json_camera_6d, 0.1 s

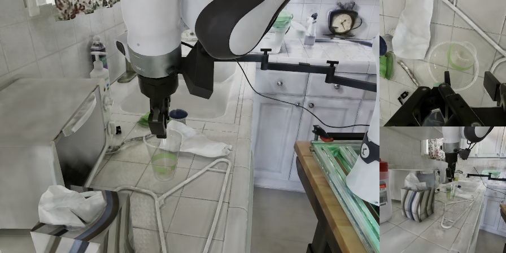R -57 -3 683, 1 64 77, -8 76 -64, 51. Camera 673, 0 -89 -46
{"arm": {"position": [-0.057, -0.003, 0.683], "rotation": [0.997, 0.055, -0.053, -0.076, 0.764, -0.640], "gripper": 0.051}}

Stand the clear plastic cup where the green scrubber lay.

{"arm": {"position": [-0.078, 0.009, 0.662], "rotation": [0.982, 0.092, -0.165, -0.178, 0.741, -0.648], "gripper": 0.050}}
